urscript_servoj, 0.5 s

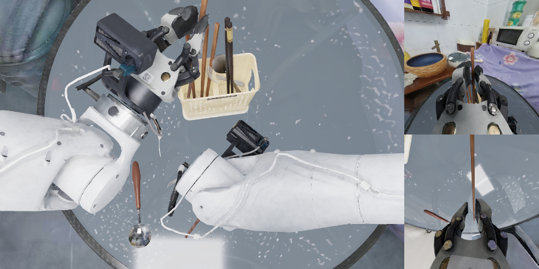R joints -2 -83 -31 -93 130 42 -51, 311 10 45, 12 -2 -99, -54 -84 -5, 16. L joints -24 -57 55 -116 -32 27 69, 495 64 375, 84 -53 15, -54 -84 5, 6. Camera 212 30 943, 22 2 -97, 10 -100 0
servoj([-0.0297, -1.4550, -0.5427, -1.6150, 2.2699, 0.7415, -0.8931]) # right
rq_move(222) # right
servoj([-0.4214, -0.9902, 0.9651, -2.0293, -0.5537, 0.4751, 1.2003]) # left
rq_move(242) # left

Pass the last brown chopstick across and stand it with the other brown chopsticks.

servoj([-0.0143, -1.5069, -0.5822, -1.5263, 2.3462, 0.7488, -0.8387]) # right
rq_move(220) # right
servoj([-0.2986, -0.9797, 0.8841, -1.9521, -0.4842, 0.5108, 1.2414]) # left
rq_move(255) # left
